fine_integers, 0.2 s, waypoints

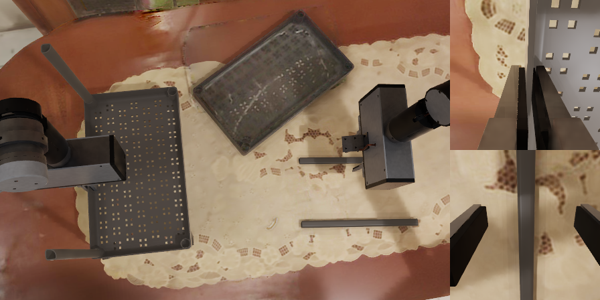R 466 -327 57, 0 7 -100, 100 0 0, 49. L 405 149 103, -13 -1 -99, 10 -100 -1, 3. Camera 301 -69 872, 21 -2 -98, -1 -100 1
46644,-32693,5730,-21834,-21858,-686,4882,40545,14883,10312,31295,1538,-2125,287

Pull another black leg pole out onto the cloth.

46636,-33033,6910,-21025,-20903,-2405,4844,40537,14884,10305,31329,1563,-2030,0
